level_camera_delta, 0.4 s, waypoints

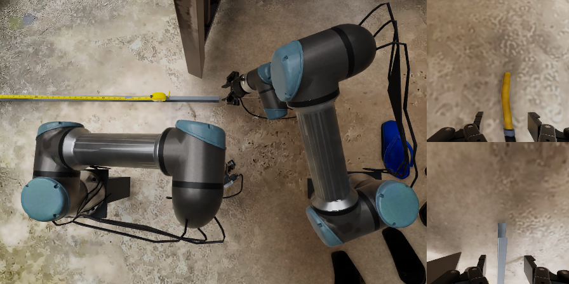R 31 1222 328, -49 87 0, 0 1 -100, 53. L 20 1284 -25, 13 97 -22, -85 -1 -53, 60. Camera 1352, -1 100 10, 100 1 0

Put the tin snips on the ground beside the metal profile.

R500500500500500500501 L456481546500485499499
